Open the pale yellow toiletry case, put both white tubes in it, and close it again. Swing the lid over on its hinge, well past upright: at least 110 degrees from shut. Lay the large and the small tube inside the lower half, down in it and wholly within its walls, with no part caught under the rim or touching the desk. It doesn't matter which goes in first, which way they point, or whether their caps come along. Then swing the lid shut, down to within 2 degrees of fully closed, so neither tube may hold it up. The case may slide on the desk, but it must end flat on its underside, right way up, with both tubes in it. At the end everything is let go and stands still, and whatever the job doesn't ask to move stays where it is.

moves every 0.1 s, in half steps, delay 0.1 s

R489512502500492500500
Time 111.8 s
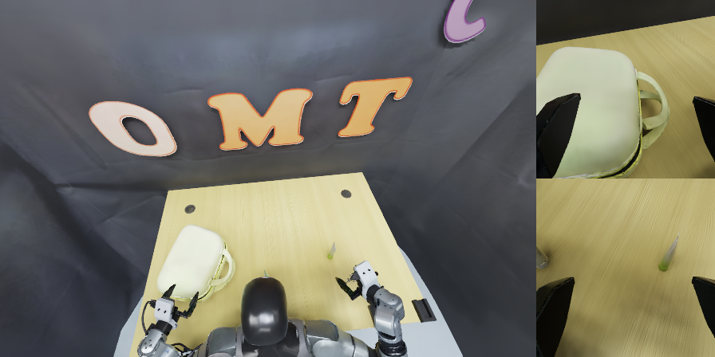C550 R561707313461560570589506545082e576703251 L424707302527527592596502471082e427727245

R478522505500486502500
R451544509504470509500
R428558510507458514500e486542489
R407572509508452516500e482550490
R399574509508452516500
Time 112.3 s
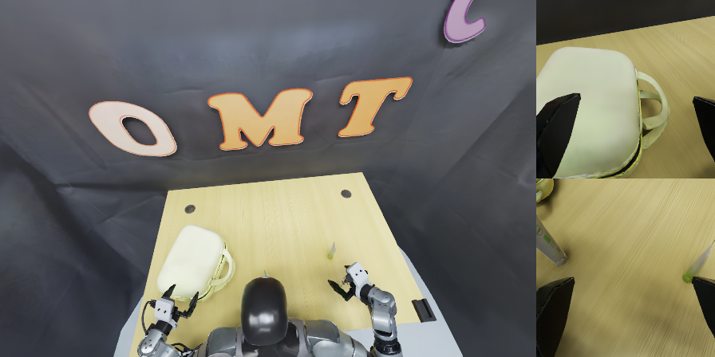C550 R552715314445555563579511560082e574709250 L424707302527527592596502471082e427727245

R396574506509454514500
R401574503508456510500
R398572499509456506500
R398568497509458504500
R394566496512460503500
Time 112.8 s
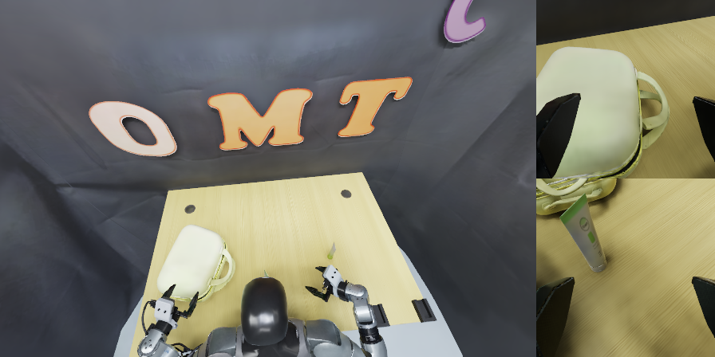C550 R531731316422544544554514583082e570719252 L424707302527527592596502471082e427727245

R394566496512462501500
R398564499513466497500
R400560499514468495500
R420546498511476496500
R440532494509482496500
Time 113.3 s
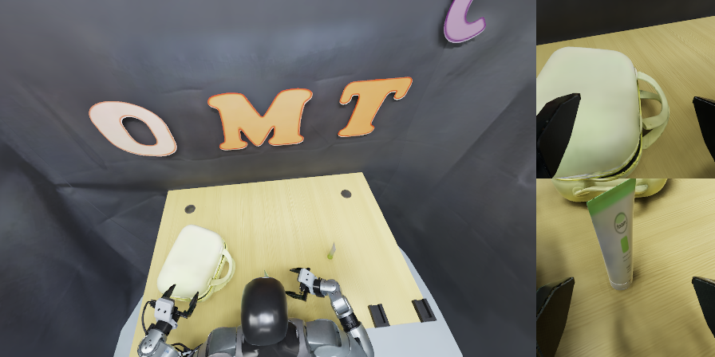C550 R509744316413540527532506595082e566727260 L424707302527527592596502471082e427727245

R466516494507490497500
R482502496504494499500
R490496498
R492492498
R494492499
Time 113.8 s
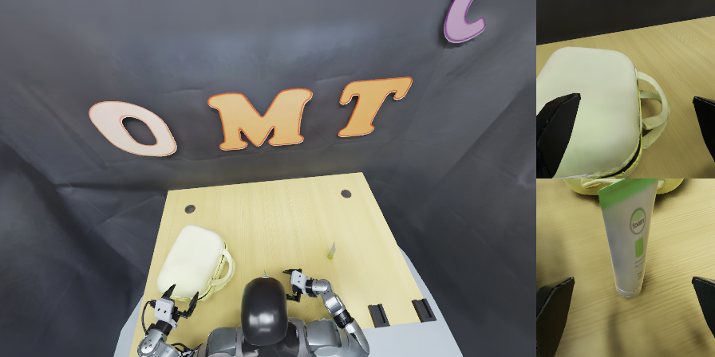C550 R504748316412541523527504596082e564730263 L424707302527527592596502471082e427727245

R494492499
R494492499
R496496499
hold
hold
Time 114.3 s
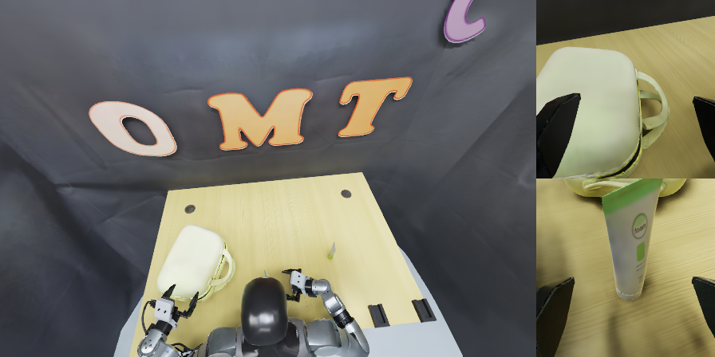C550 R503747315412541523526503596082e564730264 L424707302527527592596502471082e427727245

hold
R489504504
R480512508502498500500
R458526513
R442538519
R443538515
R455536508
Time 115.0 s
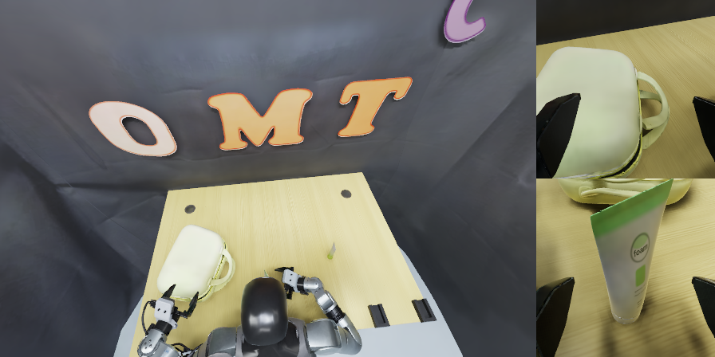C550 R494750319411539523525501597082e560733268 L424707302527527592596502471082e427727245

R470526503
R479518501
R489512502499500498460
R496508499498500500460
R500504500500500500460
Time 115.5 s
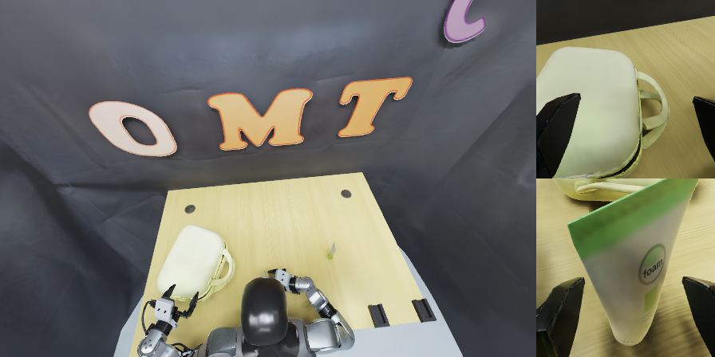C550 R489754320411540522525501597058e556736271 L424707302527527592596502471082e427727245

R500502500500500500460
R500502500500500500460
R500502500500500500460
R500502500500500500460
R500494500
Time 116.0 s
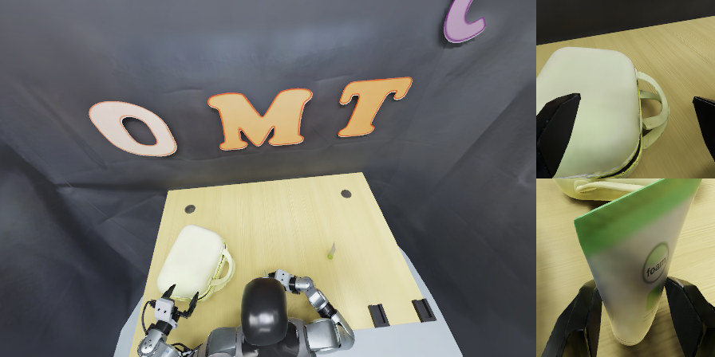C550 R489754320411540522525501597041e556736271 L424707302527527592596502471082e427727245

R501484502
R501466502
R503450505
R500450500501496504490
R500462498
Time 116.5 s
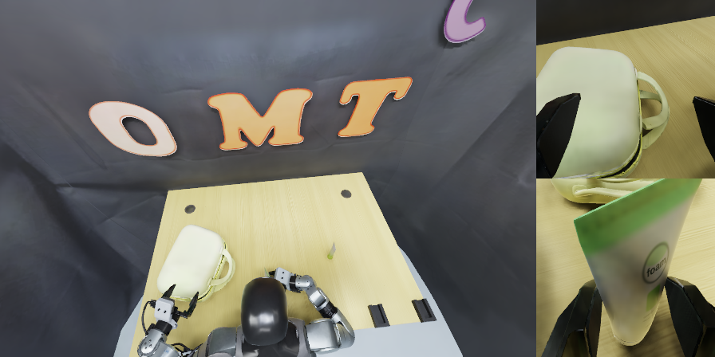C550 R489750320412542523526501597041e556735273 L424707302527527592596502471082e427727245

R500476500
R498484500
R498488500
R498490501
R500490502
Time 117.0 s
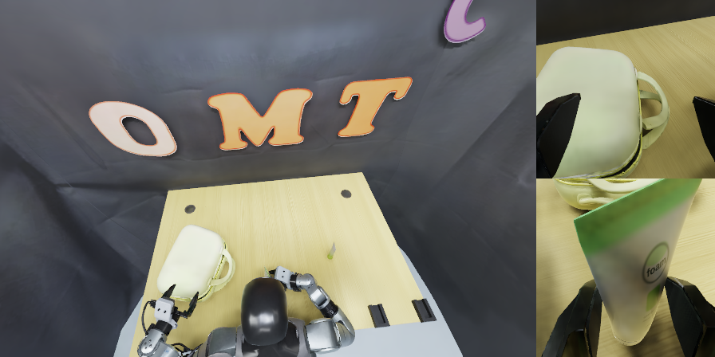C550 R489747320412542522525502597041e556735274 L424707302527527592596502471082e427727245

R500490502
R500492500
R498494500
hold
hold
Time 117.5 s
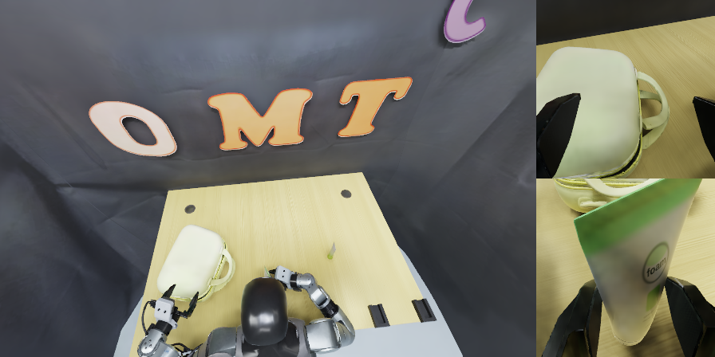C550 R489746320411541522524501597041e557735274 L424707302527527592596502471082e427727245

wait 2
R512502509500504500490
R522502520500508500490
R551506539500516500490
R570510551498524500490
R588512562498530500490
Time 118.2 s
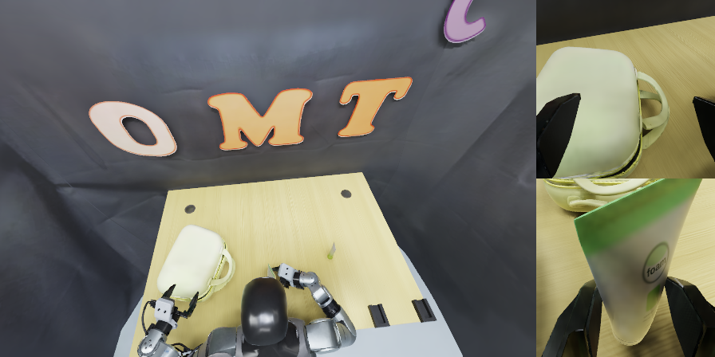C550 R494746324413540527530501596041e558734274 L424707302527527592596502471082e427727245

R594510565500532500490
R599508567500534500490
R600504565500534500490
R595504559498532500490
R592508554498530500490
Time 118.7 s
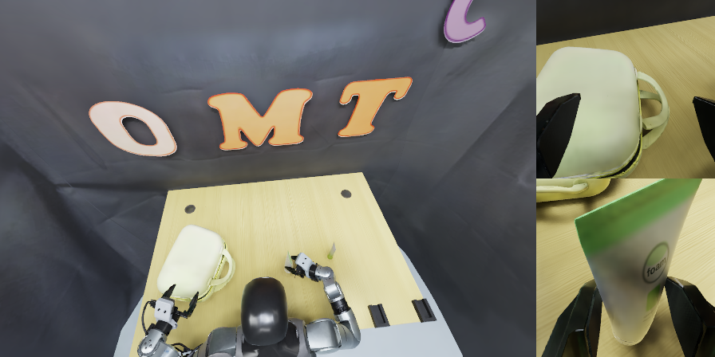C550 R514747338421541546551501586041e561732272 L424707302527527592596502471082e427727245

R567518540500522500490
R544530525500516500490
R520532511500508500490
R509532504
R502528499501500496490
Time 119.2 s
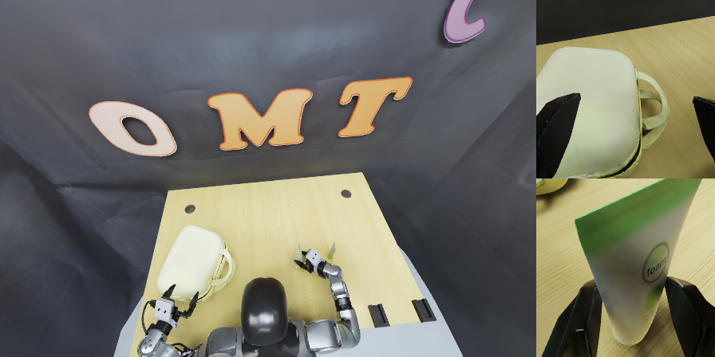C550 R524751344427539556561503579041e560732272 L424707302527527592596502471082e427727245

R501524496
R503516497499500496532
R503512497497500497532
R505510497497500497526
R505510497497500497507
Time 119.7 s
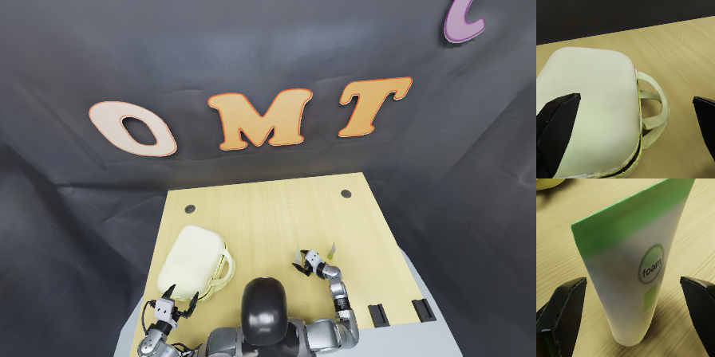C550 R523753344426539555561501580068e560733272 L424707302527527592596502471082e427727245

R505510497
R507510497
R505510497
R504508499
R502506499
hold
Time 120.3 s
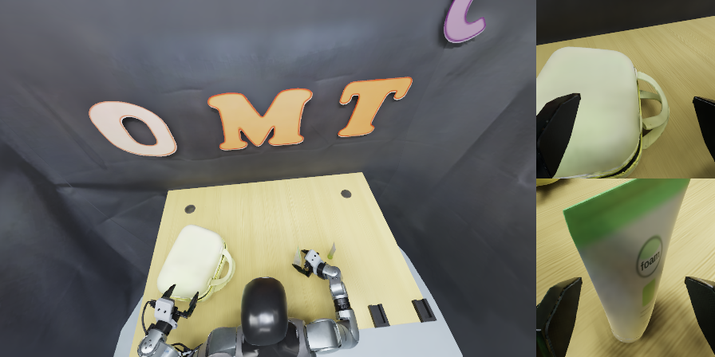C550 R524754344427540555561502579071e560733272 L424707302527527592596502471082e427727245

hold
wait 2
R508496494 L504496509504504507500
R517494488498502501500 L506490518507508516500
R540476470 L519474541519516531486
R559460458501504504500 L527458560529520544486
